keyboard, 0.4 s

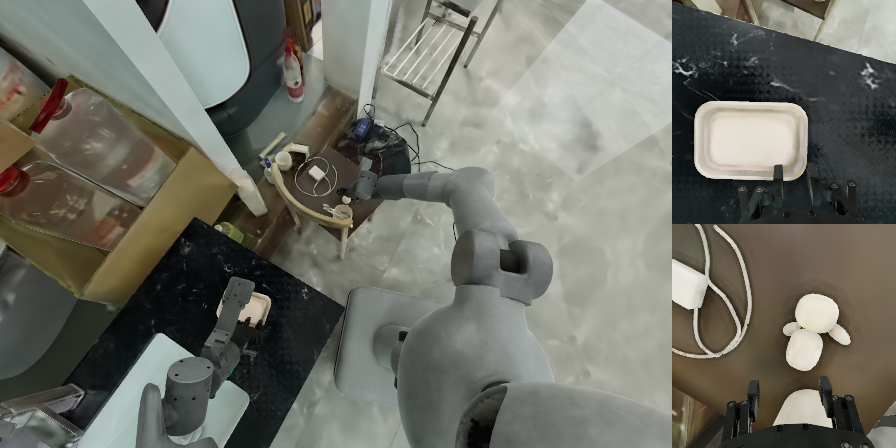R 46 1095 489, -22 94 27, 93 28 -25, 55. L -196 687 -22, 7 93 36, 98 1 -20, 22. Camera 750, 0 95 31, 100 0 0

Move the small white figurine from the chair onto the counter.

R> d4 f9 w4 e4 l2 L> d6 w7 e2 x1
